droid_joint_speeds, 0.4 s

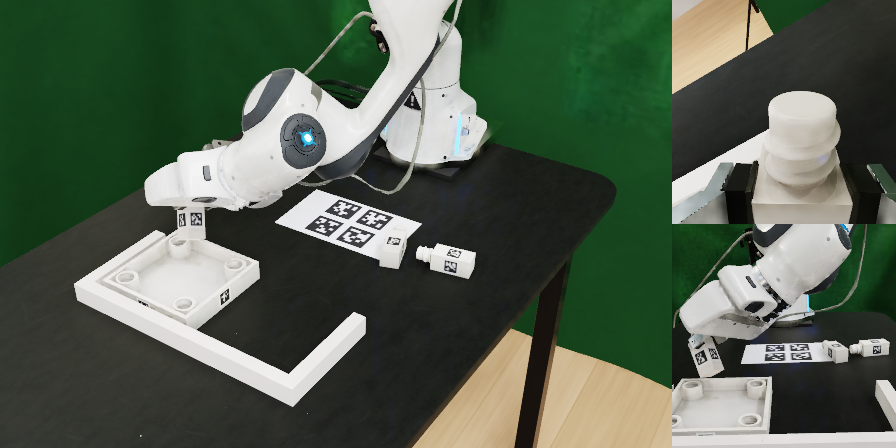R joints 58 48 -60 -134 -22 150 12, 482 -141 105, -7 -78 -62, -86 36 -36, 29. Camera 1278 619 770, -71 -45 -55, -54 84 0

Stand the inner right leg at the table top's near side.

[0.15, 0.42, 0.13, 0.30, -0.29, -0.53, -0.37, 1.00]
